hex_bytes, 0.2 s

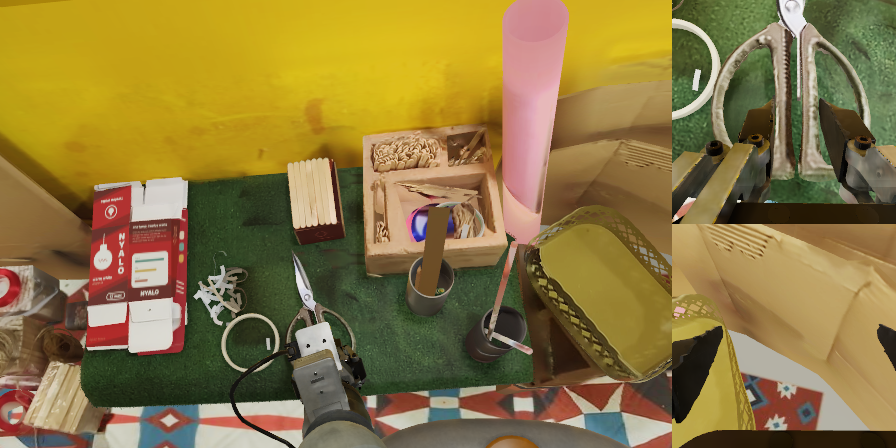R 526 737 243, -19 62 76, 97 2 22, 92. L -80 825 124, -15 83 54, 96 0 28, 27. Camera 873, -7 94 35, 100 7 0

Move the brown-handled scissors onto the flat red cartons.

80080080080080080000089969F7EF7DC7E8823FF1
